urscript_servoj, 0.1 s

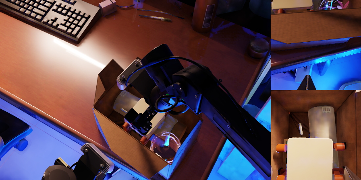R joints 38 114 112 -61 -4 -14, 377 -1 161, 27 34 -90, 79 -61 1, 87. L joints -43 54 27 -8 -2 1, 229 95 111, 60 -53 -60, -67 -74 0, 0. Camera -5 6 874, 52 3 -86, 2 -100 -2
servoj([0.6581, 1.9965, 1.9475, -1.0639, -0.0785, -0.2521]) # right
rq_move(3) # right
servoj([-0.7488, 0.9418, 0.4738, -0.1438, -0.0282, 0.0141]) # left
rq_move(255) # left

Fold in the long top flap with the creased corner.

servoj([0.6553, 2.0073, 1.9487, -1.0852, -0.0816, -0.2506]) # right
rq_move(0) # right
